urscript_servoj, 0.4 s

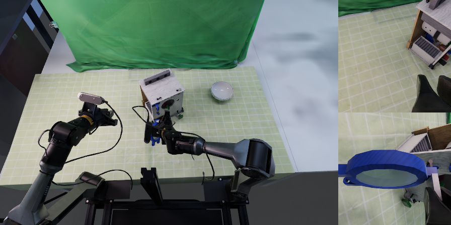R joints 68 93 -61 -60 40 15, 249 21 158, 69 22 -69, 72 -9 69, 7. L joints -21 46 -56 3 56 -4, 227 222 285, 68 -24 -69, -30 -95 3, 18. Camera -136 -10 934, 49 0 -87, 1 -100 0
servoj([1.1950, 1.6166, -1.0678, -1.0414, 0.6923, 0.2591]) # right
rq_move(237) # right
servoj([-0.3747, 0.8114, -0.9849, 0.0593, 0.9727, -0.0739]) # left
rq_move(209) # left

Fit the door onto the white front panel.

servoj([1.1210, 1.5119, -0.9609, -1.0423, 0.6639, 0.5555]) # right
rq_move(255) # right
rq_move(210) # left
